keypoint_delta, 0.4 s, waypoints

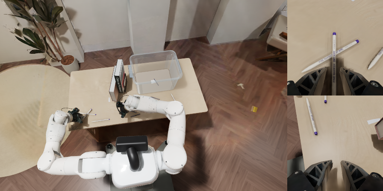R -197 1291 546, -49 86 10, 18 -1 98, 22. L -508 1316 517, 31 86 42, 80 1 -60, 23. Camera 1360, 0 88 47, 100 0 0

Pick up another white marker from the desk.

R500500500501500504499500495 L509525514503500497496500502
